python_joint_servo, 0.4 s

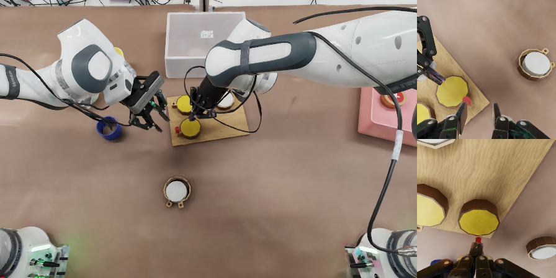R joints 30 37 18 -101 37 139 75, 404 42 98, -30 50 -81, -86 -51 1, 0. L joints -7 15 -30 -131 -41 140 117, 368 136 126, -28 -48 -83, -86 51 -1, 34. Camera 19 -15 867, 37 1 -93, 0 -100 0
right.servo_j([0.515, 0.638, 0.307, -1.771, 0.652, 2.427, 1.318])
right.gripper.move(0.000)
left.servo_j([-0.125, 0.270, -0.529, -2.280, -0.712, 2.446, 2.051])
left.gripper.move(0.034)

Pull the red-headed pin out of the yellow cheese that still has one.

left.servo_j([-0.085, 0.427, -0.539, -2.186, -0.777, 2.444, 2.143])
